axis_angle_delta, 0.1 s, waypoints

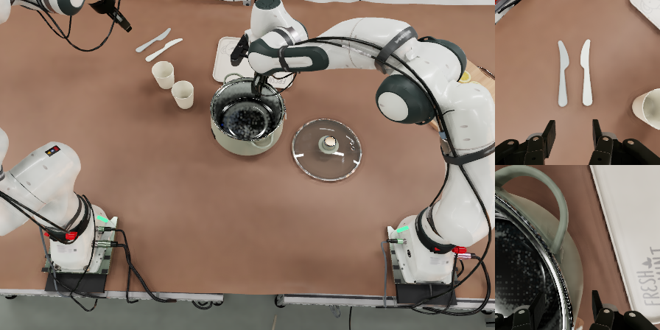R 485 -20 90, -9 1 -100, 92 -37 -9, 56. L 665 459 189, 21 -22 -95, -72 -69 0, 46. Camera -297 24 1180, 41 0 -91, 3 -100 2

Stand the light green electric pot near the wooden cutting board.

right position: 0.6 0.7 -0.8; rotation: 0.65 -0.31 0.70 1.7; gripper: 5.6
left position: -0.5 0.5 3.1; rotation: 0.59 0.46 0.66 2.1; gripper: 4.6
